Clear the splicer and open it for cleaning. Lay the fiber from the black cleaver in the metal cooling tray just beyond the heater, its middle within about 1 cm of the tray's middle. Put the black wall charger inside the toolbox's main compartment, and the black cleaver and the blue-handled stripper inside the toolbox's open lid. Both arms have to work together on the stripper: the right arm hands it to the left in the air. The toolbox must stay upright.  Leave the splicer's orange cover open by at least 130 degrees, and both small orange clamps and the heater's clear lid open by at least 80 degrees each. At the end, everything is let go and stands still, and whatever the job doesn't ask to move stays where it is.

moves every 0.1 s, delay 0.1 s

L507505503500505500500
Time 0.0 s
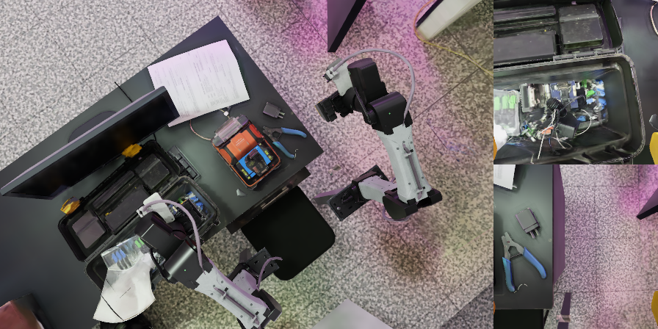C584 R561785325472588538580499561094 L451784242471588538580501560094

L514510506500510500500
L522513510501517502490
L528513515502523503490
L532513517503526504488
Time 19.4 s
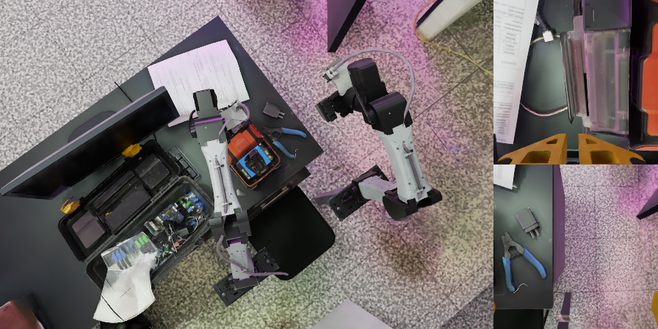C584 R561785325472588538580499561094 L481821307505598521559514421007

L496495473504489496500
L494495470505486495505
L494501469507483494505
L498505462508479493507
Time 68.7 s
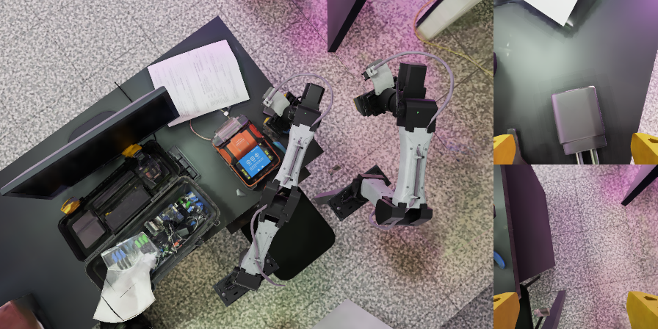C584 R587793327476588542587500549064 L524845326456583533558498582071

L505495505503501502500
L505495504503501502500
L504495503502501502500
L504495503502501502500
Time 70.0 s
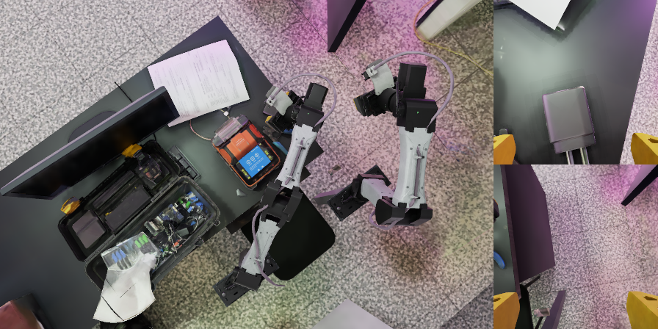C584 R587793327476588542587500549064 L526844328454581536558497581071

L492521502498498499500
L491528500496498500500
L492524499496498500500
L490521499497497499500
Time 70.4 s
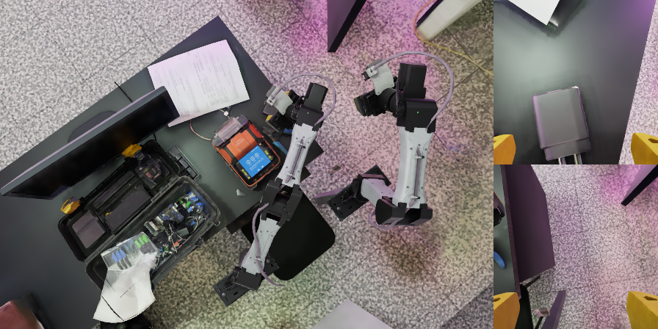C584 R587793327476588542587500549064 L526848329454581536558497581071

L489517501498497499500
L489513501499497499500
L489514501498497499500
L489513501498497499500
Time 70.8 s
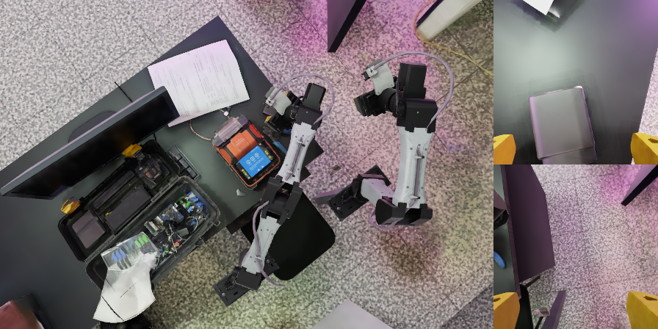C584 R587793327476588542587500549064 L525852329454582534558499582071

L489514501498497499500
L490509502
L490506503500498498500
L491505503501498498500
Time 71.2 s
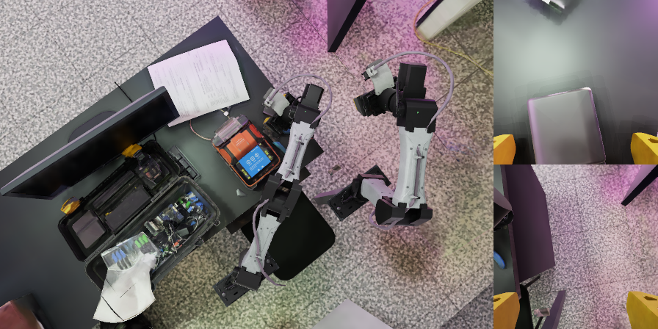C584 R587793327476588542587500549064 L524856329453582532557501582071

L491505503500498498500
L491506499
L492506499
L492505499
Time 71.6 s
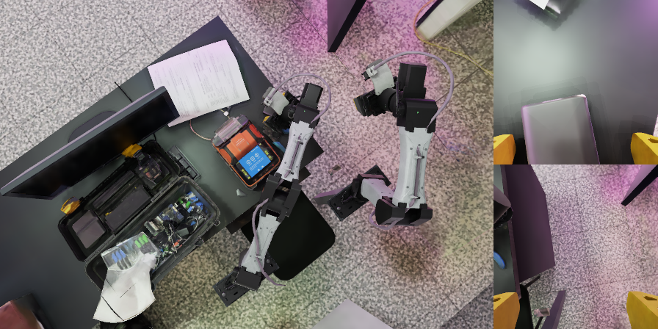C584 R587793327476588542587500549064 L524856330453582533556499583071

L492505499
L493504499
L494503499
L497503499
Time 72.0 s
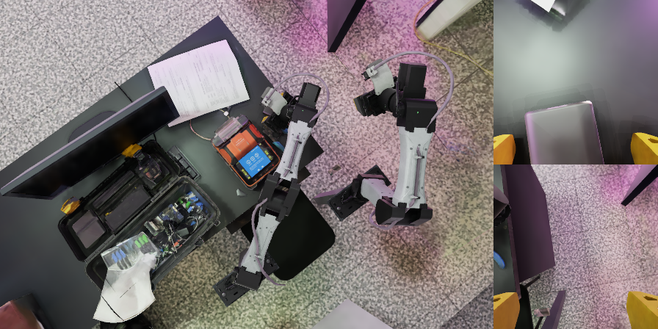C584 R587793327476588542587500549064 L522857330453582532556499583071

L500502499499500499494
L501502498500500500494
L500501499500500500488
L500501498500500500488
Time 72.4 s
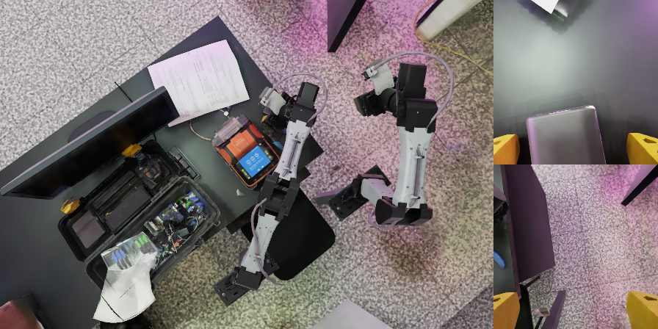C584 R587793327476588542587500549064 L522857330454583531555499583063

L500499499500500500488
L500499500500500500488
L501497501501500500488
L500497501501500500488
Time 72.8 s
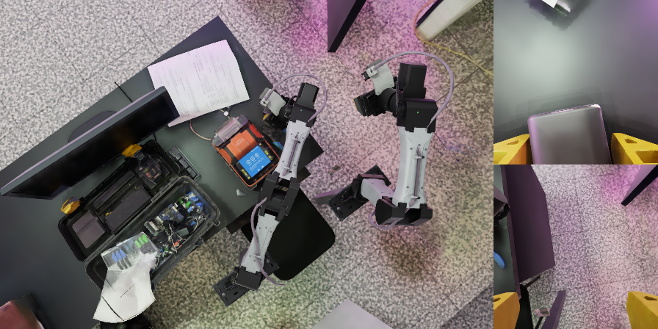C584 R587793327476588542587500549064 L522858329454583531555500583044

L500497501501500500488
L500497500501500500488
L500497500501500500494
L500497500500500500494
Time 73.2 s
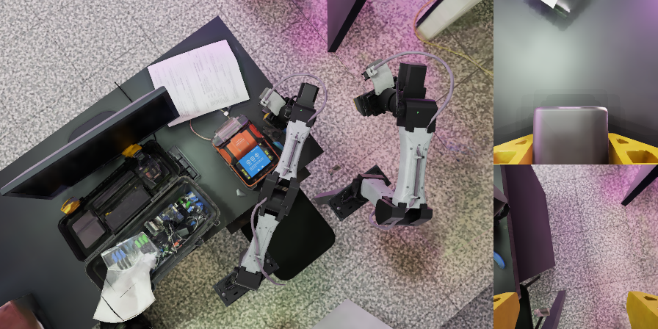C584 R587793327476588542587500549064 L522858330454583531555500583038

L500497500500500500494
L500497500500500500504
L501497500
L501497500
L501497501
L501497502
L501497502
L501497503
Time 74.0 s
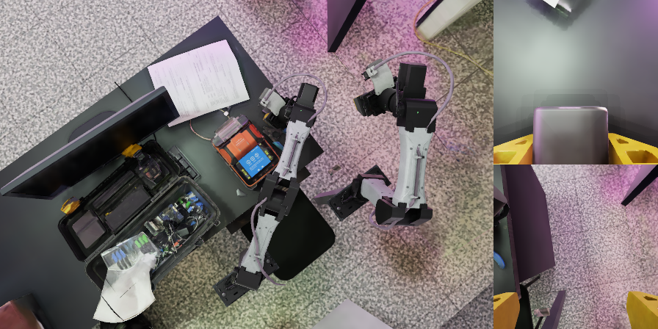C584 R587793327476588542587500549064 L522858329453583530555500583038

L501498503
L501499502
hold
hold
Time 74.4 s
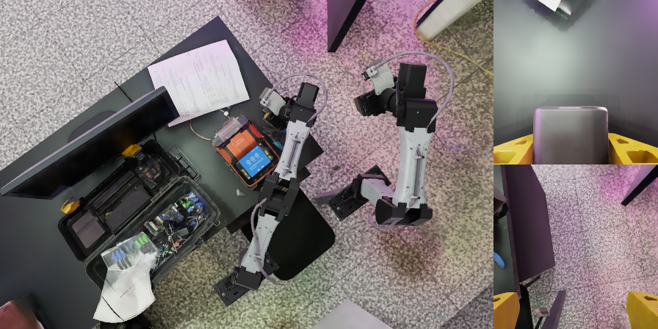C584 R587793327476588542587500549064 L522857329454583531555500583038

L502496501501500500500
L504492502502501499500
L508481500503502499500
L512472498504503500500
L511456493504506500500
L511442488504509501500
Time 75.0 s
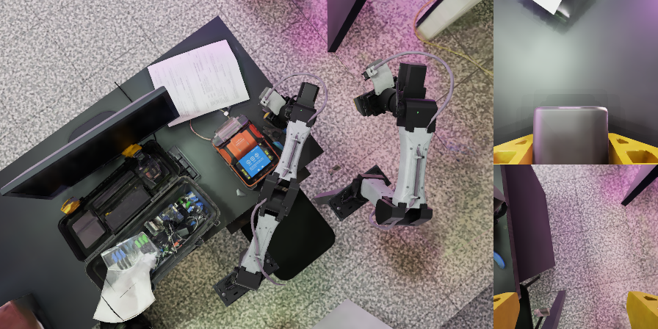C584 R587793327476588542587500549064 L522855330454583532555499583038

L503433481502516502500
L495433478500522504500
L487439474497527505500
L485445473495529506500
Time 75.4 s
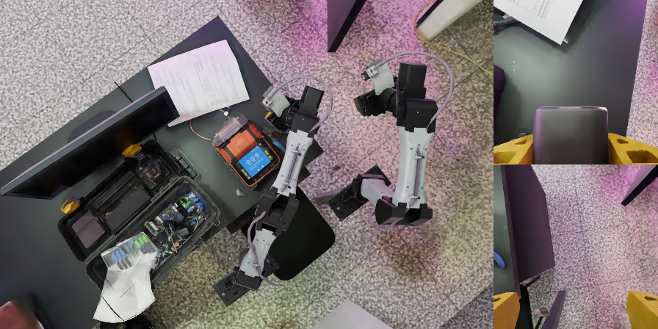C584 R587793327476588542587500549064 L523835325459581542566495575038

L478456469494529506500
L473464466493530507500
L472476463493529507500
L474483463494528506500
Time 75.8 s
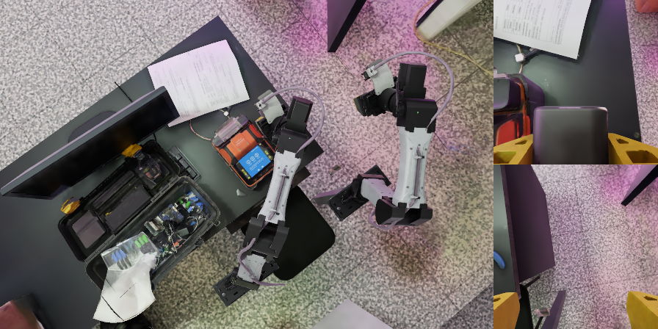C584 R587793327476588542587500549064 L516819316468580550583499555038

L481492469494524505500
L481498468494523504500
L480502467495523504500
L479503466495522503500
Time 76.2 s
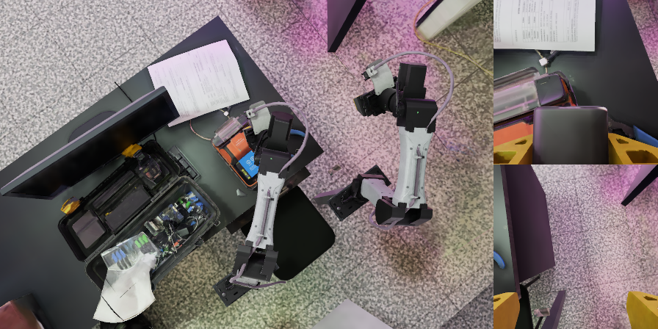C584 R587793327476588542587500549064 L508814307476581554593504536038

L478501466497523503500
L479502465497524503500
L480504465497523503500
L481504466498524503500
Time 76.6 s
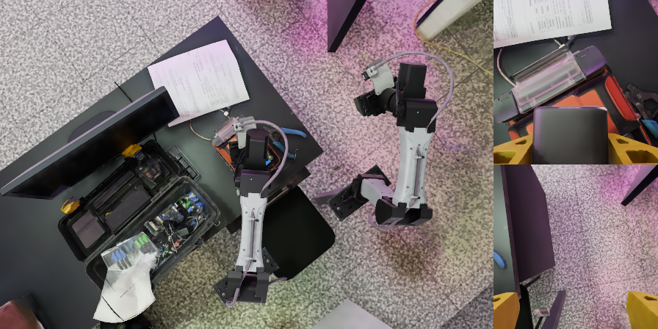C584 R587793327476588542587500549064 L498813296483581555598507520038

L482505466498525503500
L484505467498524503500
L484505467498525503500
L484507464497526502500
